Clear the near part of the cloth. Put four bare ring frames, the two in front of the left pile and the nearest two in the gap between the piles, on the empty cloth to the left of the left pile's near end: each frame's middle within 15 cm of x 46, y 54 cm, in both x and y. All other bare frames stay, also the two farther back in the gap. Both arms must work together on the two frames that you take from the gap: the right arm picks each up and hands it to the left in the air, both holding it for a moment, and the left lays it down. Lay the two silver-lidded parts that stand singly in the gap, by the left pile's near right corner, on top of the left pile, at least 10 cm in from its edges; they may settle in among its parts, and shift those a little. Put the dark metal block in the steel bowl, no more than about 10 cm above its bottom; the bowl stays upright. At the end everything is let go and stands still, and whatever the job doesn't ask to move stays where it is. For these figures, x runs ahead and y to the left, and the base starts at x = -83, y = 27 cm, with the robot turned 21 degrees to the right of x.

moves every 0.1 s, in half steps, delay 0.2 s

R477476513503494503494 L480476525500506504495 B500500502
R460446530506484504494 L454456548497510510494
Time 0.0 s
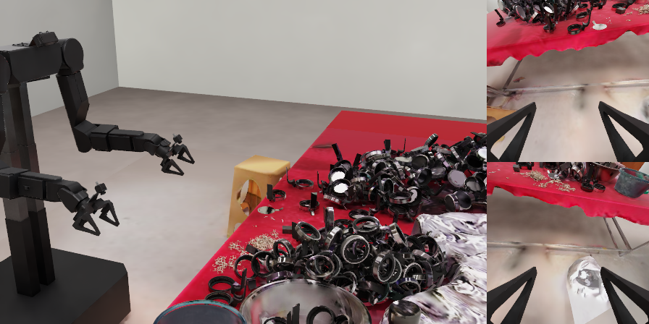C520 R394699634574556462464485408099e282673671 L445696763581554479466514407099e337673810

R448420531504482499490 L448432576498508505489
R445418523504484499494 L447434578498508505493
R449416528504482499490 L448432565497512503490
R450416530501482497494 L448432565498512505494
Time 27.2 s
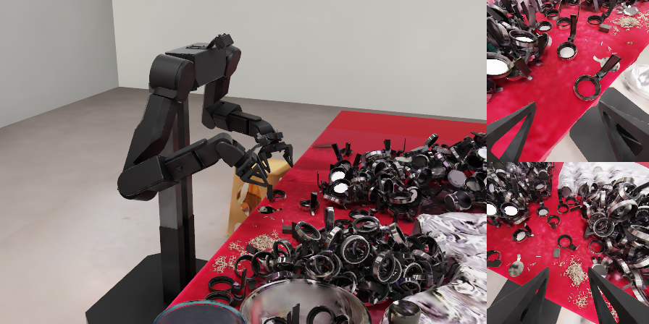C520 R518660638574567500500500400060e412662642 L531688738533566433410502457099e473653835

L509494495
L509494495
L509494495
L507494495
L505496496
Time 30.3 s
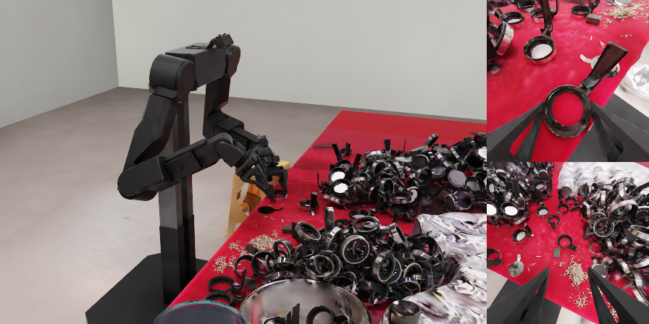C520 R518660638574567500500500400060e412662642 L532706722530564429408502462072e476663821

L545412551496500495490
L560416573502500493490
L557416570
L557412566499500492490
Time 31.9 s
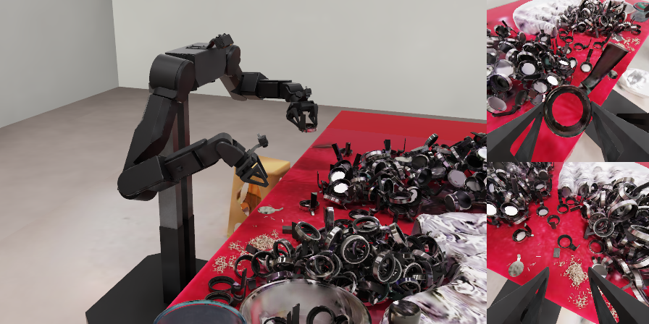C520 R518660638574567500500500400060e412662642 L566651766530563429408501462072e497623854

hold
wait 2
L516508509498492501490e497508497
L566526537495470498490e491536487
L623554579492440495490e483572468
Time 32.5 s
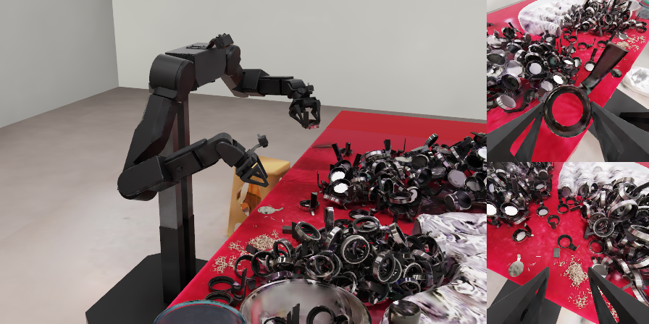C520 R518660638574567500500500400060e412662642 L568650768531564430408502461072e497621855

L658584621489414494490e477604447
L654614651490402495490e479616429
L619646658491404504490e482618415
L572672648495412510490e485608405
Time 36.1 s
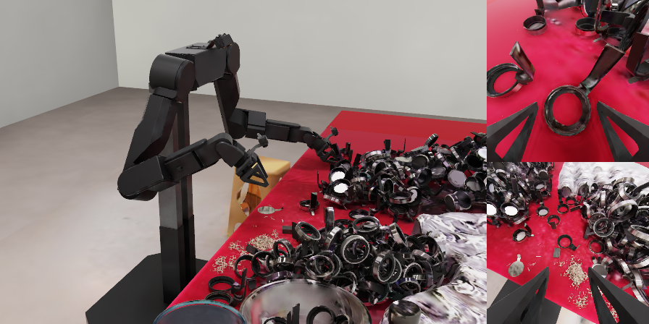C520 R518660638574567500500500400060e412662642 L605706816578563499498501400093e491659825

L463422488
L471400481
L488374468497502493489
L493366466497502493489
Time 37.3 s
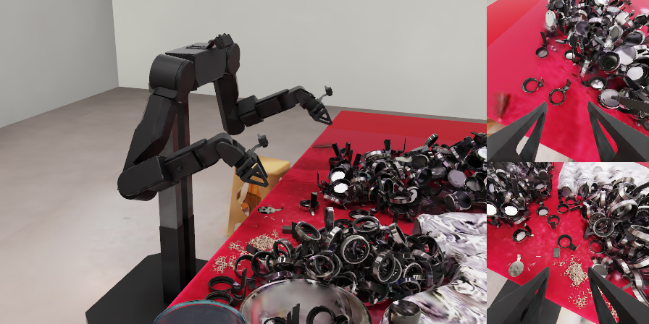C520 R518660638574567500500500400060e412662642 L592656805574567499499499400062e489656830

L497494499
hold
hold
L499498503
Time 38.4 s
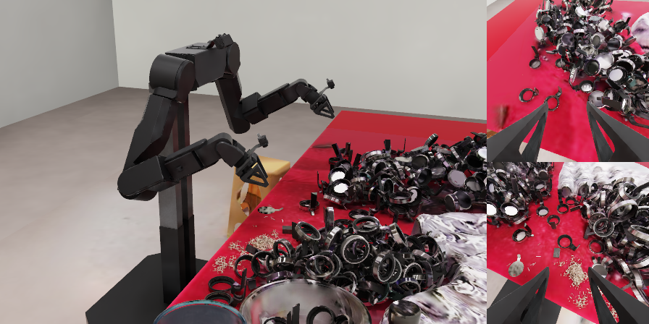C520 R518660638574567500500500400060e412662642 L594651792575565490484503401060e496655829

L477554269494572507500e566522432
L457542260493578505500e570518426
L437534265494578502500e570514421
L419522278494576500500e570508420
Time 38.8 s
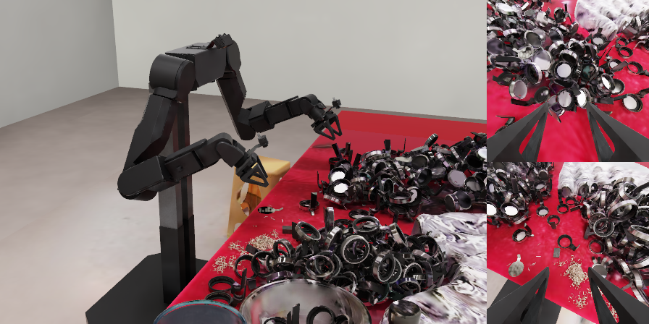C520 R518660638574567500500500400060e412662642 L591662749559567456439501420060e507659818

L407516302494572500500e565502424
L404510335496566500500e559496430
L414508372499556498500e550494440
L433502410499540498500e538492453
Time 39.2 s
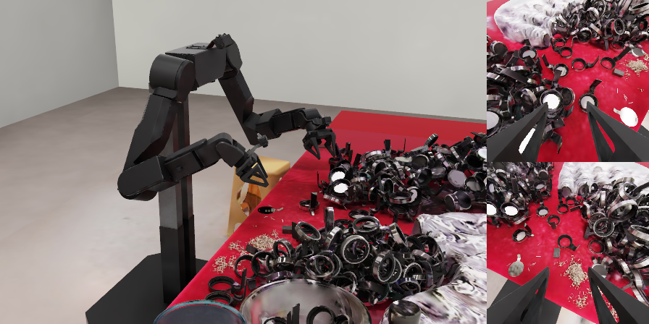C520 R518660638574567500500500400060e412662642 L573666707528565430407500463060e519661804

L460500447498524501500e523494472
L484500476498510501500e512496487
L501500491
L502496493
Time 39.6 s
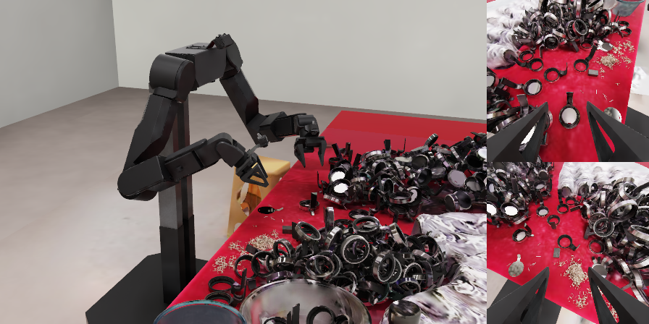C520 R518660638574567500500500400060e412662642 L561667692511565425401502487060e526660796

L502496495
L502496495
L502496495
L500496496
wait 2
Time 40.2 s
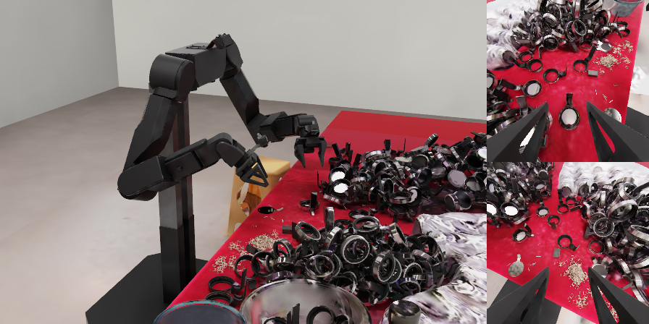C520 R518660638574567500500500400060e412662642 L561667691510565425401501488060e526660796

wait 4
L500524496500502500495
L500546489500502500495
L501564491504502500492
L496566491503502501495
L497568493503500501492
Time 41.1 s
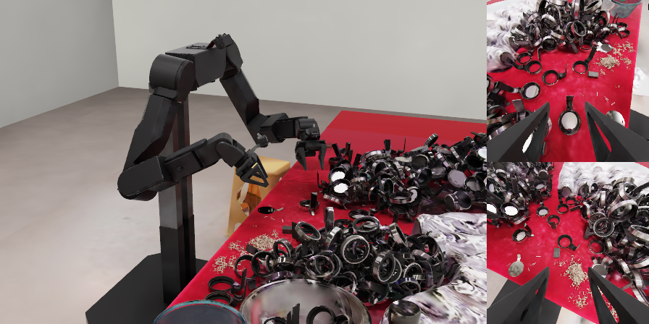C520 R518660638574567500500500400060e412662642 L562670689509563423401501489054e526660795

L492572495505502502495
L490574491505502502493
L493570488
L494564479
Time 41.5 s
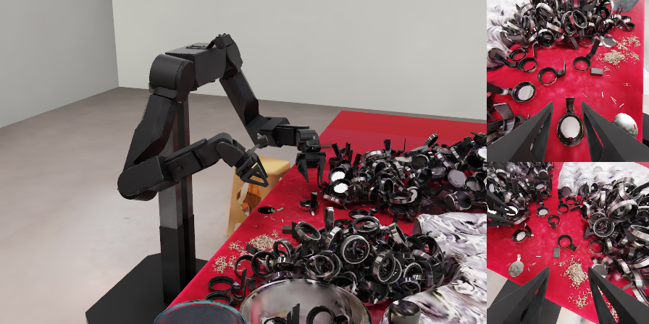C520 R518660638574567500500500400060e412662642 L562681686509563423400502491044e525661793

L494562472506502504500
L495546476
L502532484
L508516493
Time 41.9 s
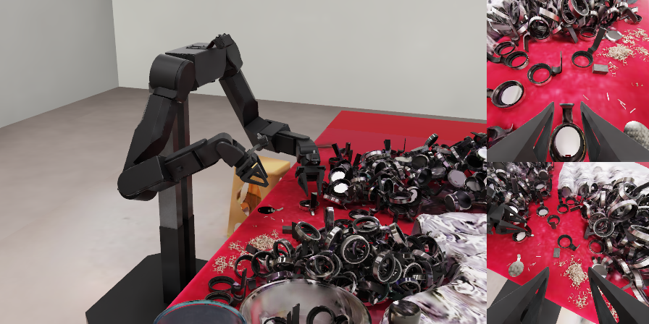C520 R518660638574567500500500400060e412662642 L561692681507564423400500491041e525662788

L505512496
L500508500501500497460
L500506500501500497460
L501504502501500497475
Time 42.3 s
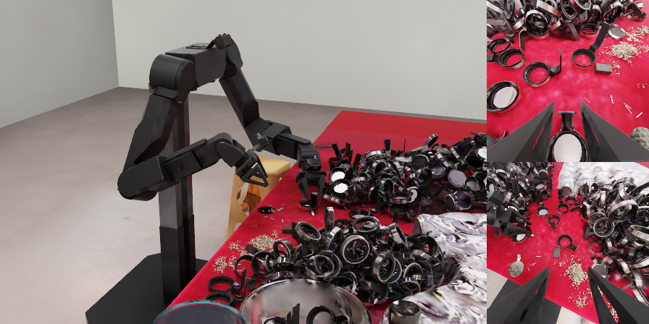C520 R518660638574567500500500400060e412662642 L562694679507564424400500491033e526662786

L499504503501500497481
L499506503501500497481
L499506503502500499481
L498478501
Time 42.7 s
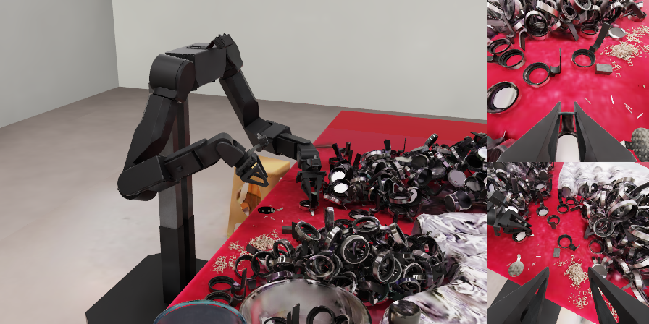C520 R518660638574567500500500400060e412662642 L562694679507564424400500491021e525662785

L497452499
L495416487
L498390477492500497490
L498372467490502495490
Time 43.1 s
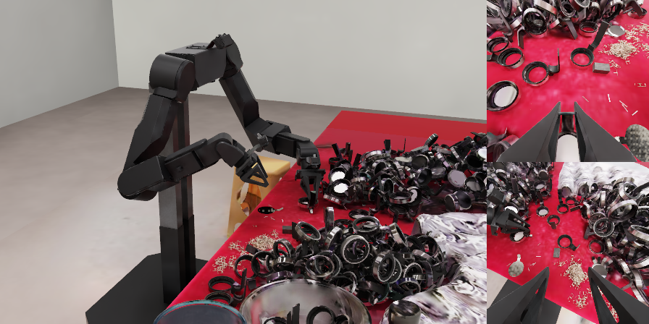C520 R518660638574567500500500400060e412662642 L560691679506567426400499491021e526662785

L495370465492502495490
L494374468492500495490
L490376469492502497490
L490378469492502497490
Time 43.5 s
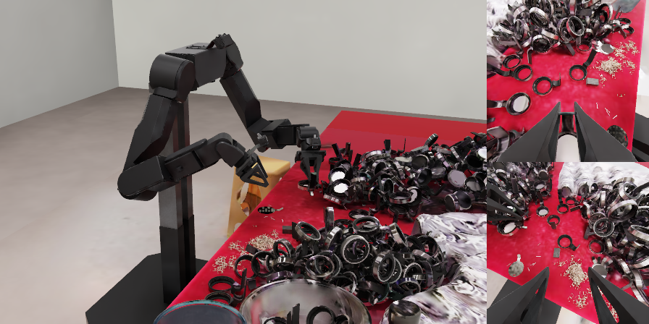C520 R518660638574567500500500400060e412662642 L560672675507567426400500491021e529661780

L493376471492500497490
L495418482492502497490
L497460493492502497490e516488496
L501494504
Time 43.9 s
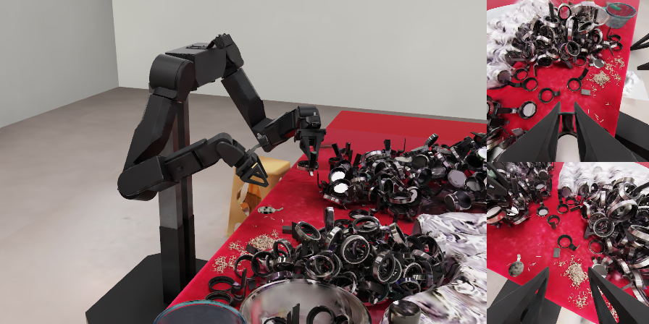C520 R518660638574567500500500400060e412662642 L558651669507566425400500491021e533658772

L498498505
L500498506
L500498506
L502500506
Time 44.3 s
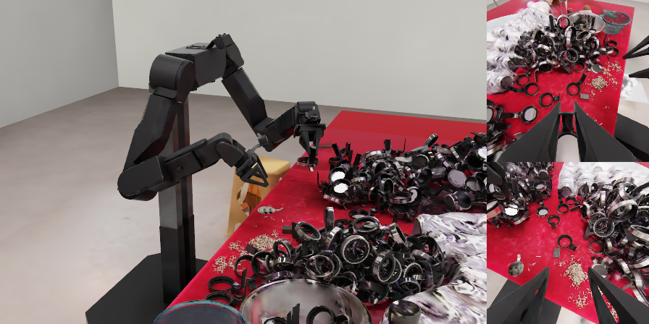C520 R518660638574567500500500400060e412662642 L557648668507564424400500491021e535657770

hold
hold
hold
hold
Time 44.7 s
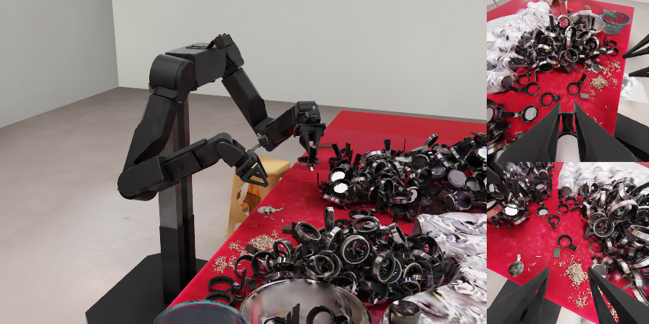C520 R518660638574567500500500400060e412662642 L557648669507564424400500491021e535657771

L521502505500494500490e503498503
L576506518502478499490e512490508
L656512543504454500490e525480516
L734516584507430502490e539468524
L777514629507416502490e546460530
L788512674505408502490e547456533
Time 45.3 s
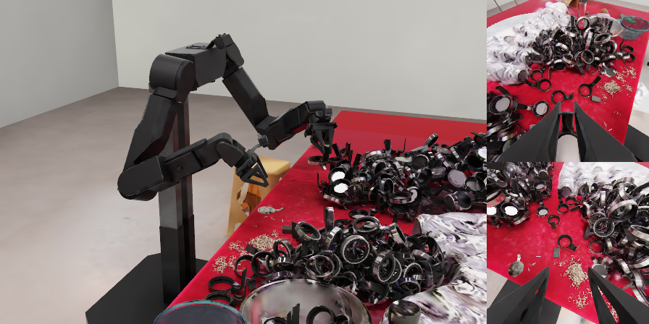C520 R518660638574567500500500400060e412662642 L576648673522564426404500471021e537655773

L675512619504444505490e529470519
L660508644503444503490e528470522
L686500694502424499490e530464523
L699502749500410504490e539452528
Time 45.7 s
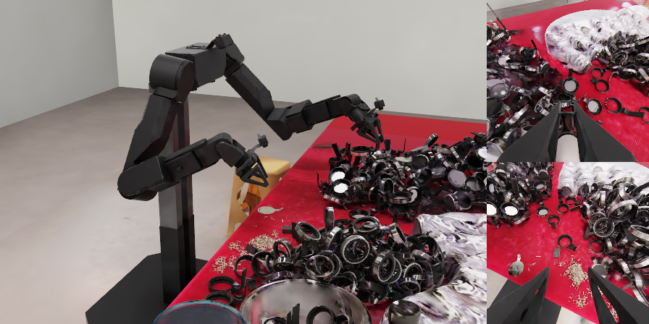C520 R518660638574567500500500400060e412662642 L623648702557564448432502427021e546646780

L661494755499418503490e537450535
L606508719500434504490e526462529
L561520659500452506490e515474518
L532520593500472504490e510484509
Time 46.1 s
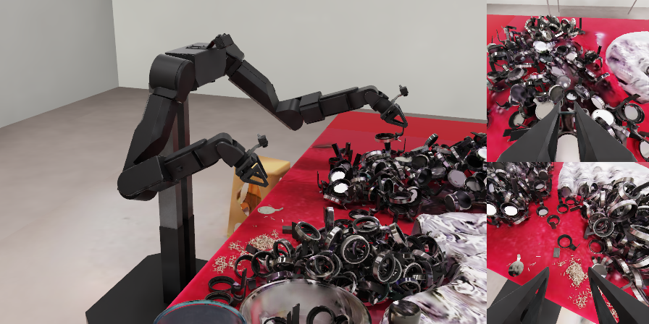C520 R518660638574567500500500400060e412662642 L656645746577562485480501402021e551639784

L514510535501490502490e505492502
L503506507
hold
hold
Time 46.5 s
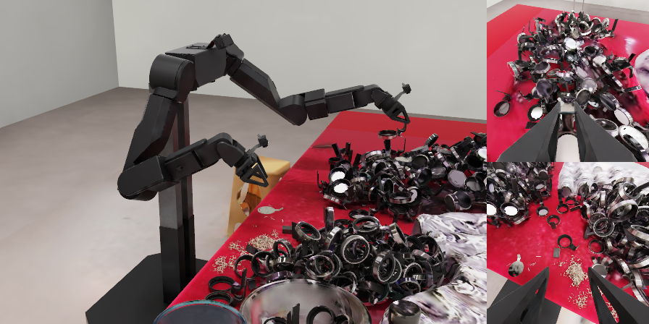C520 R518660638574567500500500400060e412662642 L662647763577563498497500400021e553636787

hold
hold
hold
hold
hold
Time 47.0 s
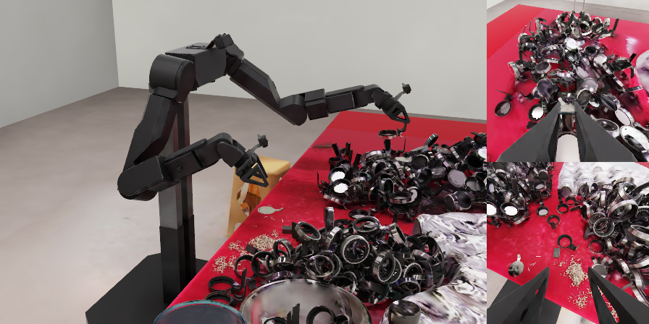C520 R518660638574567500500500400060e412662642 L662647763577563499498500400021e553636787

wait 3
L501506497
L500512500
L500518500
L498518501
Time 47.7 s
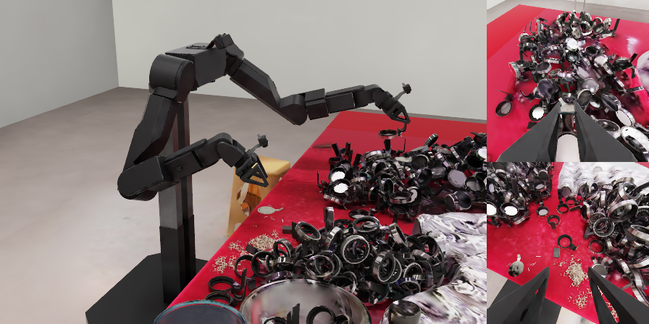C520 R518660638574567500500500400060e412662642 L662647764577563499498501400021e553636786

L496524501
L496526500
L496528500
L496528500
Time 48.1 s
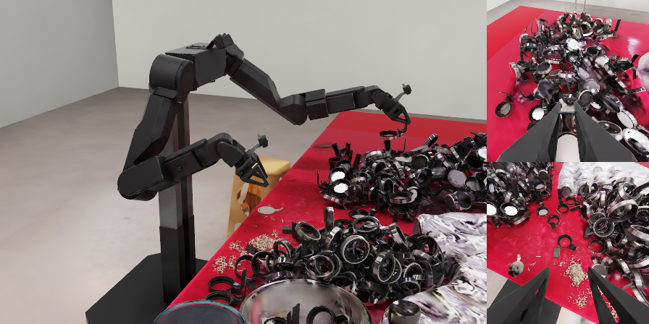C520 R518660638574567500500500400060e412662642 L663648764578562499499501400021e553636786

L494530502
L494532500
L494534500
L493532498
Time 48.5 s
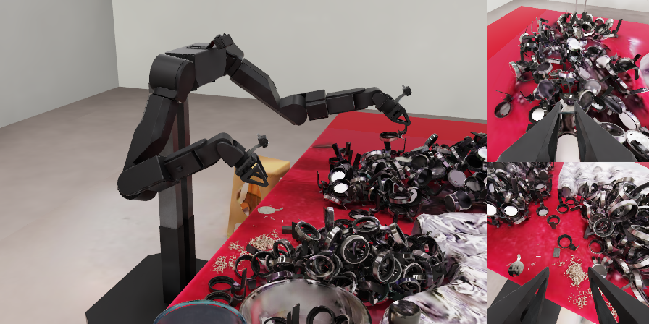C520 R518660638574567500500500400060e412662642 L664650765579562500499501400021e553636787

L492534497
L493532494
L493534494
L493532492
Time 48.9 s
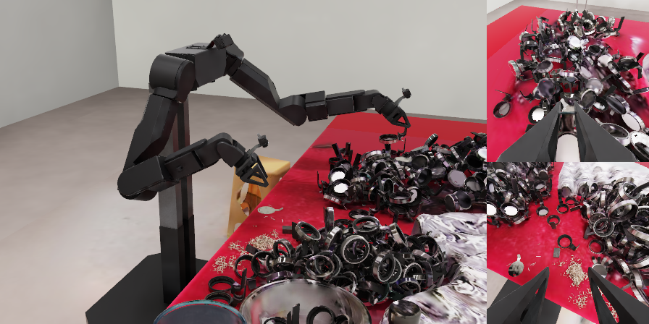C520 R518660638574567500500500400060e412662642 L664652766579562500499501400021e552637787

L493534492
L492534490
L491536493
L491534493
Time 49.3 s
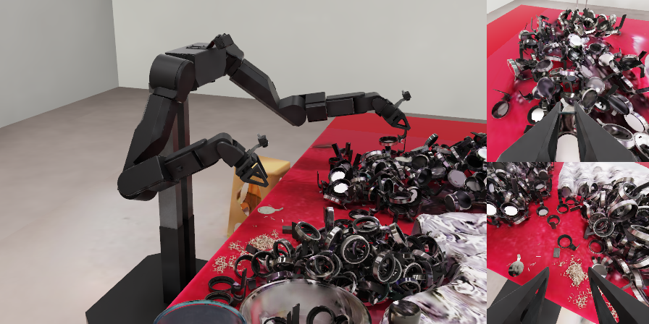C520 R518660638574567500500500400060e412663642 L664655766579562501499502400021e552637787

L491534493
L493534492
L492534490
L492534490
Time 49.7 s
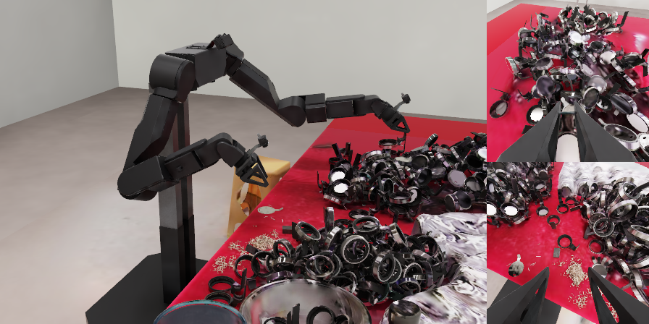C520 R518660638574567500500500400060e412663642 L664657766579562501500502400021e552638786

L493526492
L491526493
L492526495
L492526495
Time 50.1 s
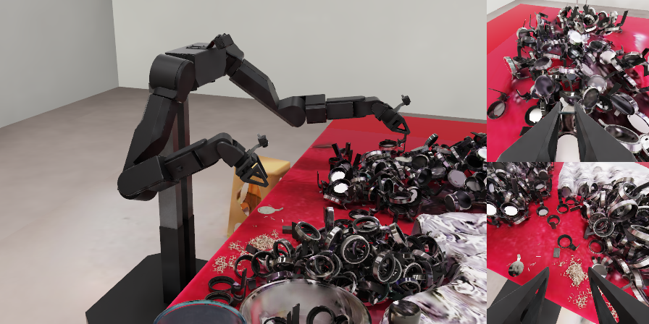C520 R518660638574567500500500400060e412663642 L664659766579561501499502400021e552638786

L500500500500500500490
hold
hold
L498506501
L498506501500500500520
L498504501500500500520
L500502500500500500518
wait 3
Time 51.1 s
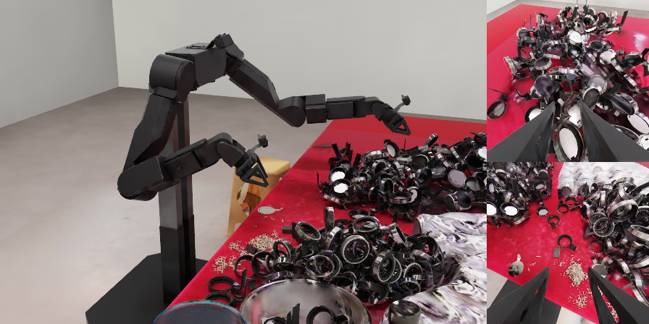C520 R518660638574567500500500400060e412663642 L664659766579561501499502400039e552638786

hold
L487474501
L476448499
L474410495500502494526
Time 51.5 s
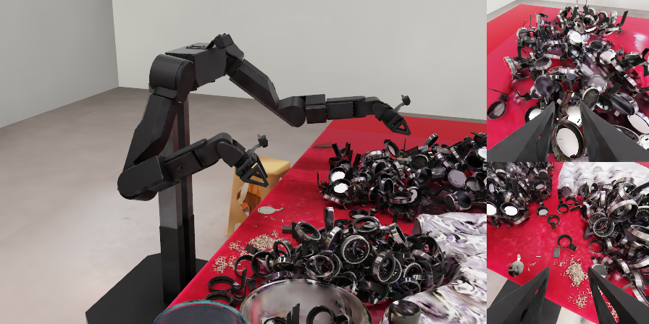C520 R518660638574567500500500400060e412663642 L663659765578562501499502400039e551638786

L474392495499502492526
L477382502501500491540
L476382509503500492537
L488420509503500492525
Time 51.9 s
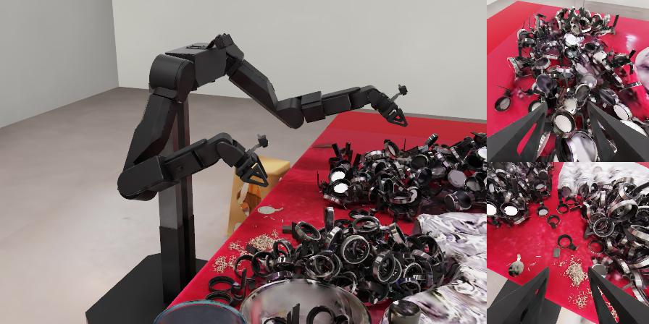C520 R518660638574567500500500400060e412663642 L657646763577564498498500400069e550640787

L501450504502500489508
L501480504
L500492504
L500490504
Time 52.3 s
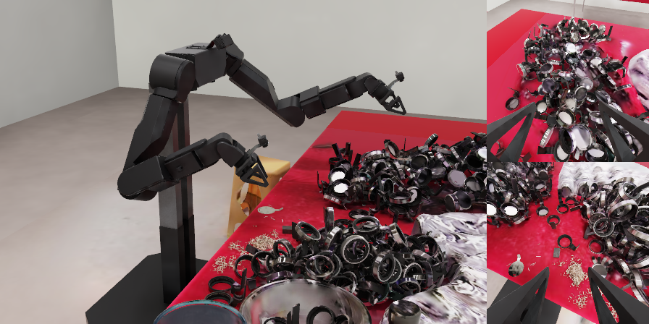C520 R518660638574567500500500400060e412663642 L655635764578563498498500400099e551638789

L501490504
L501492504
L500496504
hold
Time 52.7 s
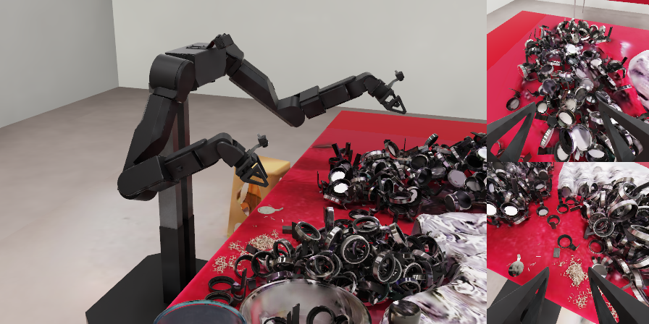C520 R518660638574567500500500400060e412663642 L655635764578562499498501400099e551638789

hold
hold
hold
R503506497502502499500e501502504
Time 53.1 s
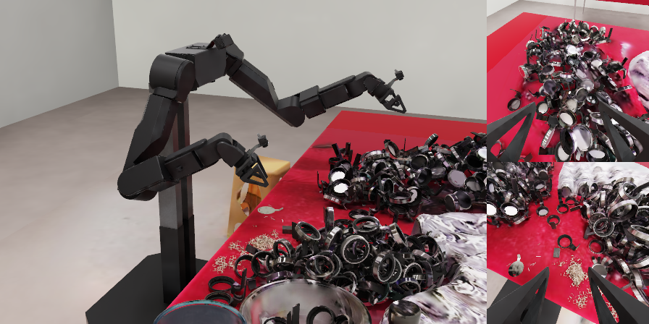C520 R518660638574567500500500400060e412663642 L655634764579562499498501400099e551638789

R513520491506514500500e509510513
R526540484511528500500e520522529
R536564488517536500500e531532546
R543576490516542498500e539536558
R544580492513546499500e547536561
